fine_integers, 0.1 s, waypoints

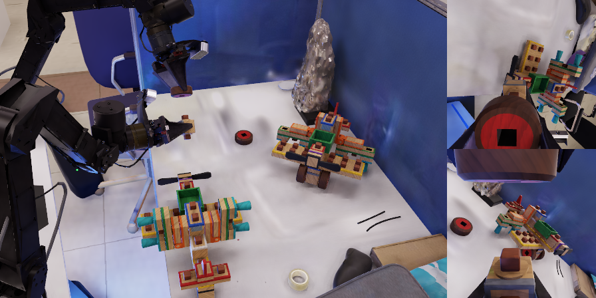R 396 -55 166, 99 8 -10, 12 -76 64, 31. L 406 3 235, 11 -61 -78, 12 -77 62, 51. Camera 161 -819 740, 31 71 -63, 92 -40 0
39604,-5512,16594,19137,7759,17886,3130,40649,343,23524,24625,1936,877,5093

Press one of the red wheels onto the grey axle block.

39560,-5452,16618,19109,7780,17952,0,40610,-120,22973,24599,1916,866,1028
